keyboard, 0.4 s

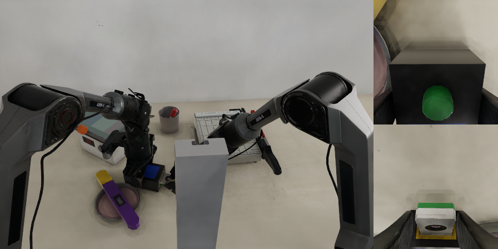R -39 609 533, -56 81 18, -29 1 -96, 42. L -125 613 555, 0 100 1, 26 -1 96, 68. Camera 603, 0 62 79, 100 0 0

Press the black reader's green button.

R> a1 r1 z14 L> f1 s1 z6
